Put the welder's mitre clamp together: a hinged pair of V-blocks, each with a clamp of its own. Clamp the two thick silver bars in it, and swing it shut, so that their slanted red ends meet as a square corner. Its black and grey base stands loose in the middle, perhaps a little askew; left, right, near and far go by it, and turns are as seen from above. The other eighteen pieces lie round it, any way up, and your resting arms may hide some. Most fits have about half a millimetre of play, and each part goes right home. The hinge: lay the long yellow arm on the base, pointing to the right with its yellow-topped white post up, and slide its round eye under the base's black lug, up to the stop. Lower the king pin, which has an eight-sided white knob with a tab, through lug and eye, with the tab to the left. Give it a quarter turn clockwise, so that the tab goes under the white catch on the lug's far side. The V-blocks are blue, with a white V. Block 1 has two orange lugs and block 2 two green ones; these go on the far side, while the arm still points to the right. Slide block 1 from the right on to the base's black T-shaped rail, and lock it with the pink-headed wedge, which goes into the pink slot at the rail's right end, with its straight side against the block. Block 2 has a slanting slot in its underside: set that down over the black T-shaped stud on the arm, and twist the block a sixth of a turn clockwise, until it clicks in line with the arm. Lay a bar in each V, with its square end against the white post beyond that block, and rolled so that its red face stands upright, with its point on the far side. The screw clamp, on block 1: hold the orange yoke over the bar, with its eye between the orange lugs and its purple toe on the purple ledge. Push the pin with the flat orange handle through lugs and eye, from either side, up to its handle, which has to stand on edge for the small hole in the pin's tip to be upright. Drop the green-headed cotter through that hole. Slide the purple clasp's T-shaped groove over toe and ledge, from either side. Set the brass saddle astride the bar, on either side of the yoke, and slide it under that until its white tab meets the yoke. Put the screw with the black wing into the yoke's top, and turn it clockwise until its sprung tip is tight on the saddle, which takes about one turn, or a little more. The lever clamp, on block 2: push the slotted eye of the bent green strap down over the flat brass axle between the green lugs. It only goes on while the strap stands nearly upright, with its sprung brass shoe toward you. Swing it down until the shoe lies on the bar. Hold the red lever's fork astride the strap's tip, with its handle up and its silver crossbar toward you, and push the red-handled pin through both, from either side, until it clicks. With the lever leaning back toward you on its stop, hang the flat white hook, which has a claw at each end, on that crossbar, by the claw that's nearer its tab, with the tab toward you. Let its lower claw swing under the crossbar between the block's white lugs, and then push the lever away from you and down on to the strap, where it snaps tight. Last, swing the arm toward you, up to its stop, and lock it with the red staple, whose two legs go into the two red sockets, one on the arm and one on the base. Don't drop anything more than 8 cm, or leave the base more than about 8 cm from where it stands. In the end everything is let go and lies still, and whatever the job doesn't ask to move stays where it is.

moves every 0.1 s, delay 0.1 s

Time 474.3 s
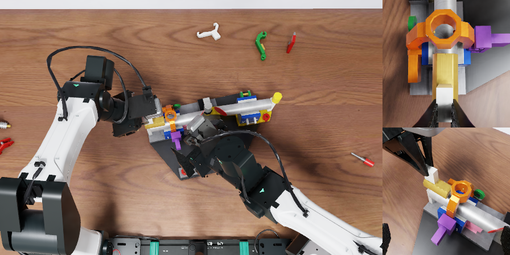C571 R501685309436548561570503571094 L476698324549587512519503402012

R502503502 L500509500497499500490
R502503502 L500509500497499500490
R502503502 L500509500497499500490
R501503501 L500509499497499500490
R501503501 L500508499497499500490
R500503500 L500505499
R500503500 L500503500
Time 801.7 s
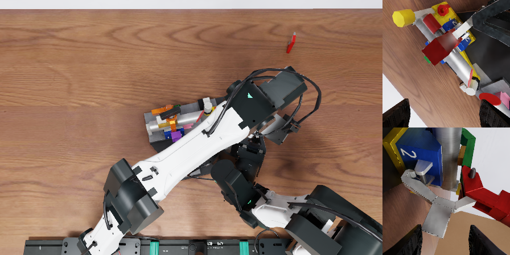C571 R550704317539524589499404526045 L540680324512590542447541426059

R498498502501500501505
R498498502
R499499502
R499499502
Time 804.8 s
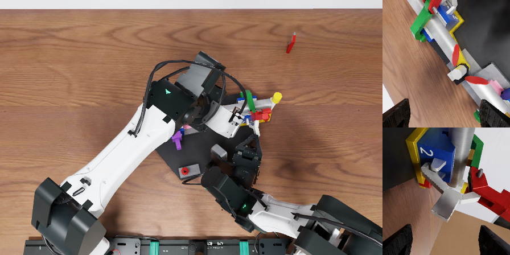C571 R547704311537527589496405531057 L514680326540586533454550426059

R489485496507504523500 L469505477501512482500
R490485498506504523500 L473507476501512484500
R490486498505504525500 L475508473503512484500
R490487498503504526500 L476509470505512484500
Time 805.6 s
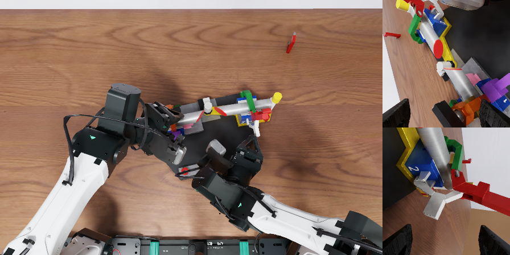C571 R543698309533537587530409527057 L495683313567565535463570440059

R497491498497507533500 L492508478504508491500
R501493500497508533500 L497505486502506493500
R503495500496509533500 L499504491501505495500
R505496501495508532489 L500504495500503497500
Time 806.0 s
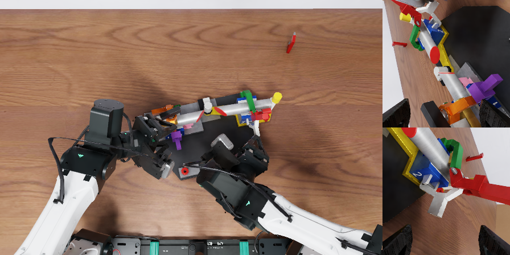C571 R544696309529548583555421527057 L493684309573559534465575445059

R504497501495507531489 L499504496499502498500
R505497502495506531483 L499504497
R505498501494505530488 L499504497
R505497501495503530484 L499504497
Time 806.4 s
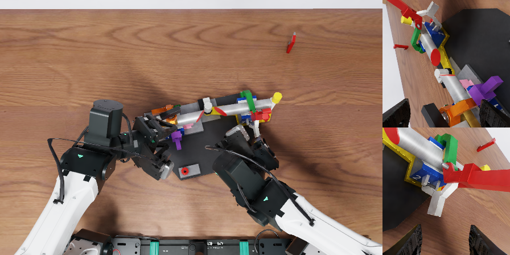C571 R548695310521558579577441523036 L493684309574559533464576445059

R504497500496502530489 L499504497
R503497499497500530484 L499504497
R502498498497499529488 L499503498
R501499494497498528489 L499502499
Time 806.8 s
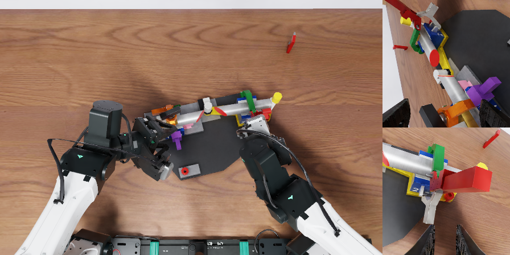C571 R551690313508561579592466518014 L493685308574558533465575445059

R499499491497498528495
R496497491497498527500
R494498492496498524500
R493503492495498518500
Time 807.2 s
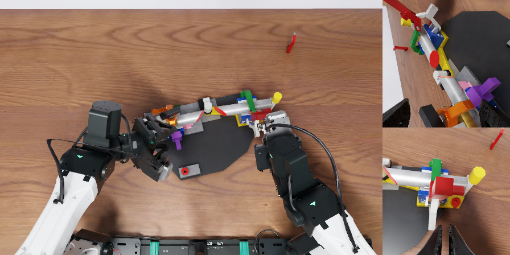C571 R552686313495560580598487516008 L493685308575558532465576445059

R492504495496498512500
R492502499497498508500
R494501502498499506500
R496499505498499505500
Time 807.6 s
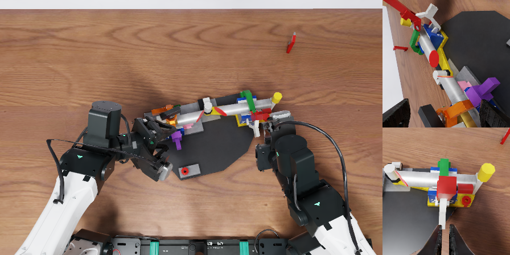C571 R551687313489563577599497517008 L493685308575558532465576445059

R496495507500499505500
R495492506501499505500
R495493503501499504500
R496494502500499504500
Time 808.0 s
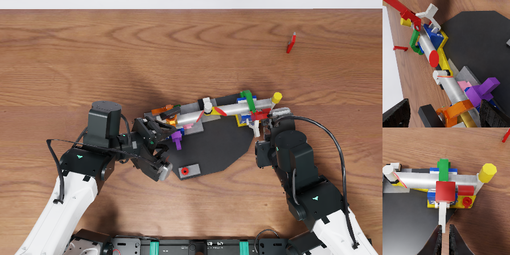C571 R551687314489563577599498516008 L493685308575558532465576445059

R496495501500499504500
R496495501500499504500
R497495500501499504500
R497495500501499504500
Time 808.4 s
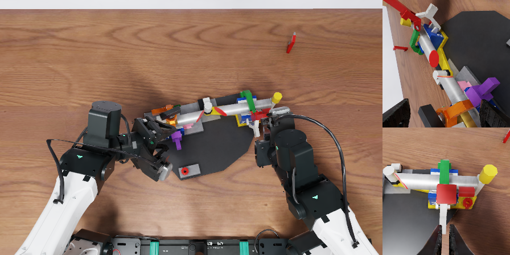C571 R551687315488563577599498517008 L493685308575558532465576445059

R497496500500499504500
R497496500500499504500
R497495500501499503500
R497495500501499503500
R497496500501499503500
R497496500501499503500
R497496500500499503500
R497496499500499503500
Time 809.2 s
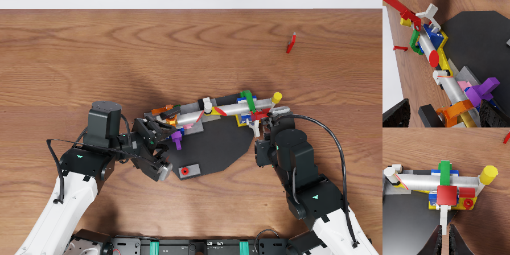C571 R551687315488563577599498517008 L493685308575558532465576445059

R497496500500499503500
R497496500500499503500
R497496500500499503500
R497496499500499503500
R497496499500499503500
R498497499500499503500
R498497499500500503500
R498497499
R498497499
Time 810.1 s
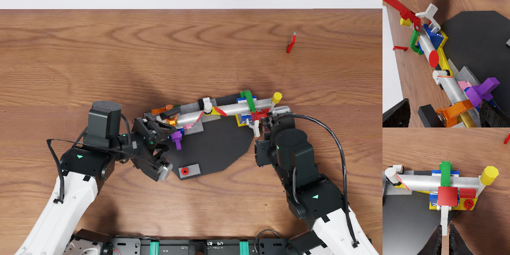C571 R550687315488563577599499517008 L493685308575558532465576445059

R498497499
R498497499
R498497503
R498497507
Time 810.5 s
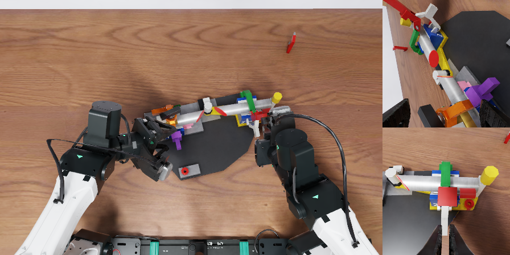C571 R550687315487563577599500517008 L493685308575558532465576445059

R498496509
R497495510
R497493511500499501500
R497491512498499501500
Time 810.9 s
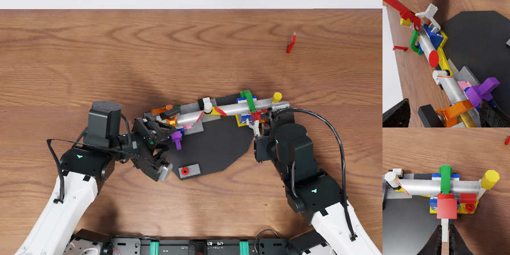C571 R550686318487563576599500516008 L493685308575558532465576445059

R497491513497499500500
R496492513496499500500
R496493513496499500500
R497494515495499500500
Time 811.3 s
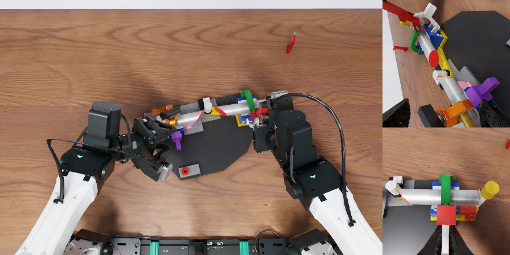C571 R549683323488566574599501516008 L493685308575558532465576445059

R497495516495499499500
R496496516495499499500
R496498516495498499500
R497499516495498499500
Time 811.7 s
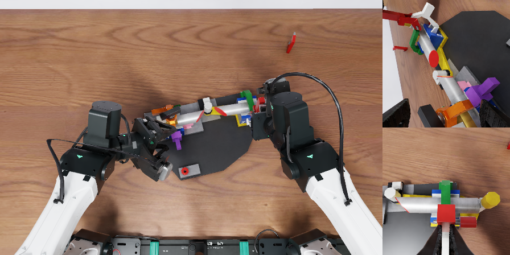C571 R548681328489571570599501515008 L493685308575558532465576445059

R497501516495498499500
R496503515495498499500
R497503510497498500500
R498503508497498500500
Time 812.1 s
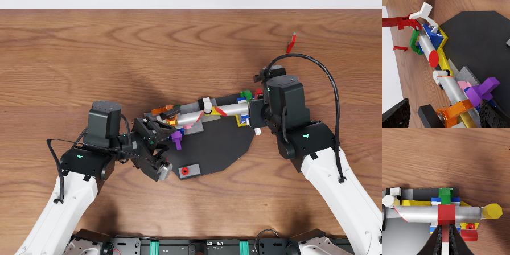C571 R547682334489574566599501515008 L493685308575558532465576445059

R499503507497498500500
R498503509497498499500
R499504505497498499500
R499504505497498499500
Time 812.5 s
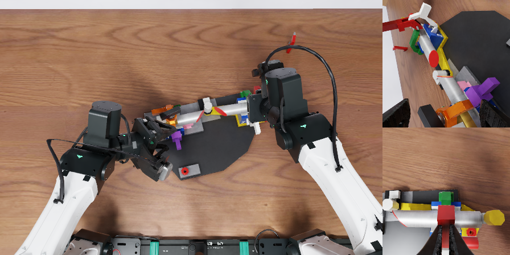C571 R546682336489576564599501515008 L493685308575558532465576445059

R499505506497499499500
R499505508497499500500
R499505505
R500503501
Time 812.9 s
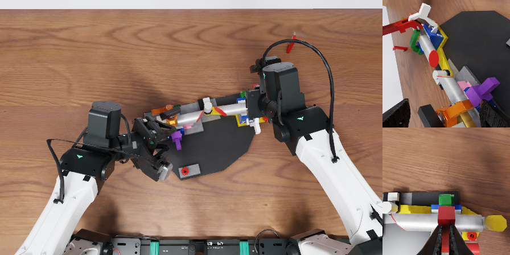C571 R546683338489577563599501515008 L493685308575558532465576445059

R500502500
R500502500
R500502500
R500502499
R500502499
R500502500
R501502500
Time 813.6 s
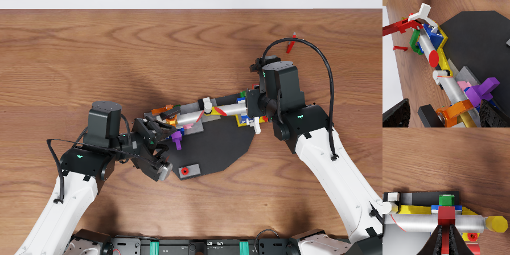C571 R546683338489578562599502516008 L493685308575558532465576445059

R501502500
R500502500
R500502499
R500502499
R500502499
R500502499
R500502499
R500502499
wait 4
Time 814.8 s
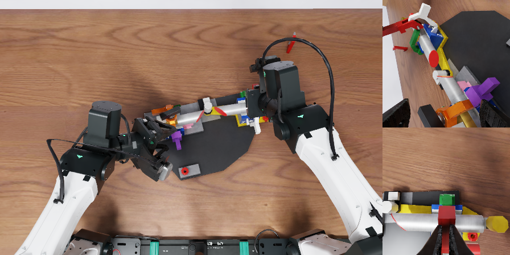C571 R546684338489578562599502516008 L493685308575558532465576445059

R500504504498500499500
R500506507497500499500
R499508511497500499500
R498508513497500499500
R497508513496499499500
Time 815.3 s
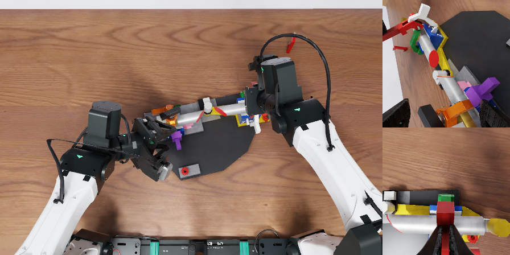C571 R546687341490581558599501516008 L493685308575558532465576445059

R497508513496499499500
R498508512496500500500
R498509511496500500500
R498509510496500500500
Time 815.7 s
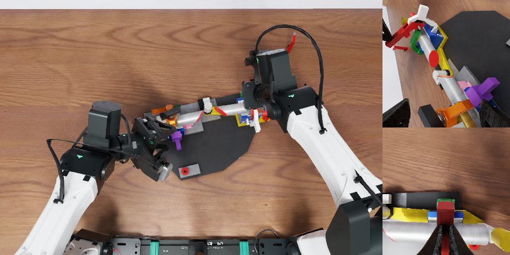C571 R545691344490584553599501516008 L493685308575558532465576445059

R497509509496500500500
R498505506
R498504505499500500500
R499503505499500500500
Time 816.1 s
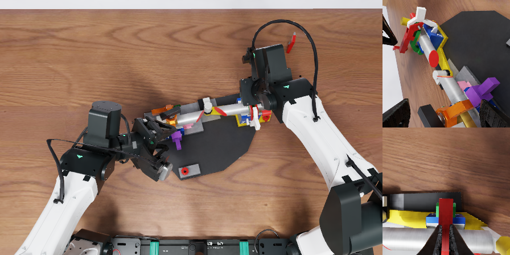C571 R545694346491586549599501516008 L493685308575558532465576445059

R499504505
R499505504498500500500
R499505504498500499500
R499504504
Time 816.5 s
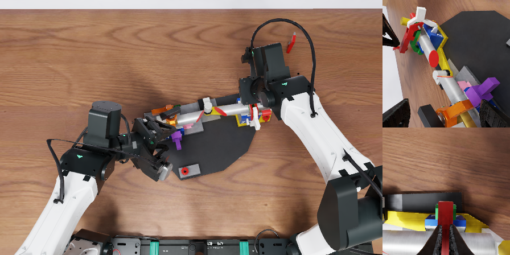C571 R545696347491588547599501516008 L493685308575558532465576445059

R499504504498500500500
R499502503
R499500503
hold
